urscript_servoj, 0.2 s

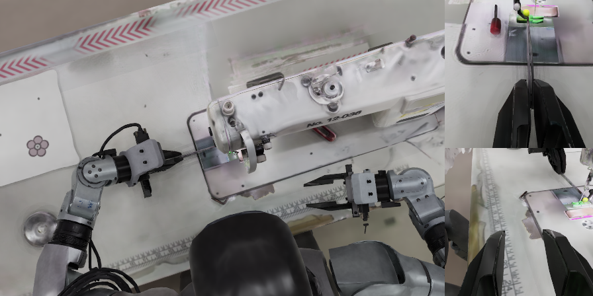R joints 23 -55 -1 -10 39 -31 73, 117 -145 70, 18 95 -26, 98 -18 0, 30. L joints -41 63 -43 4 -38 2 -59, 254 73 26, 2 -85 -52, -100 -2 1, 4. Camera 111 23 901, 16 -4 -99, -27 -96 0
servoj([0.3987, -0.9676, -0.0227, -0.1762, 0.6805, -0.5400, 1.2819]) # right
rq_move(162) # right
servoj([-0.7235, 1.0972, -0.7541, 0.0701, -0.6597, 0.0327, -1.0218]) # left
rq_move(241) # left

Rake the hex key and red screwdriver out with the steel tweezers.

servoj([-0.7115, 1.1037, -0.7466, 0.0588, -0.6749, 0.0545, -0.9880]) # left
rq_move(255) # left
